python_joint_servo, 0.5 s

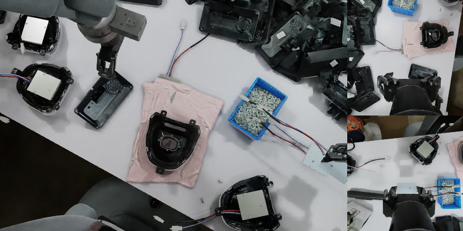R joints 63 68 -151 94 -14 43 -4, 414 -351 133, -14 4 -99, 14 99 3, 69. L joints -70 -67 138 -112 -83 22 25, 409 209 163, 6 -5 -100, -99 -13 -5, 101. Camera 192 -46 950, 19 10 -98, 48 -88 0
right.servo_j([1.101, 1.180, -2.637, 1.645, -0.242, 0.742, -0.077])
right.gripper.move(0.069)
left.servo_j([-1.219, -1.178, 2.415, -1.950, -1.452, 0.377, 0.437])
left.gripper.move(0.101)

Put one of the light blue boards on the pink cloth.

right.servo_j([1.210, 1.240, -2.621, 1.715, 0.040, 0.749, -0.245])
right.gripper.move(0.029)
left.servo_j([-1.224, -1.200, 2.431, -1.953, -1.468, 0.353, 0.435])
left.gripper.move(0.102)
